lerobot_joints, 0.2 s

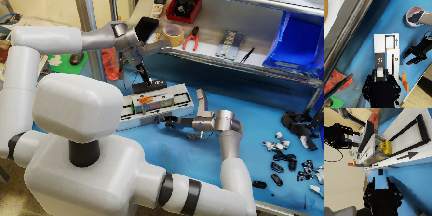R joints 25 38 -30 -83 79 67 25, 424 -70 58, 5 90 -43, 29 -42 -86, 41. L joints -117 14 129 -73 -105 51 -20, 537 41 153, 18 -25 -95, -82 -57 -1, 39. Camera -310 -292 1108, 60 19 -78, 31 -95 0
{"right_j1.pos": 25.5, "right_j2.pos": 37.8, "right_j3.pos": -29.7, "right_j4.pos": -82.6, "right_j5.pos": 78.6, "right_j6.pos": 66.8, "right_j7.pos": 24.8, "right_grip.pos": 58, "left_j1.pos": -116.5, "left_j2.pos": 14.3, "left_j3.pos": 129.4, "left_j4.pos": -73.0, "left_j5.pos": -105.1, "left_j6.pos": 50.5, "left_j7.pos": -19.6, "left_grip.pos": 56}

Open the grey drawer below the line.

{"right_j1.pos": 25.5, "right_j2.pos": 37.8, "right_j3.pos": -29.7, "right_j4.pos": -82.6, "right_j5.pos": 78.6, "right_j6.pos": 66.8, "right_j7.pos": 24.8, "right_grip.pos": 56, "left_j1.pos": -116.5, "left_j2.pos": 14.3, "left_j3.pos": 129.3, "left_j4.pos": -73.0, "left_j5.pos": -105.1, "left_j6.pos": 50.5, "left_j7.pos": -19.6, "left_grip.pos": 57}
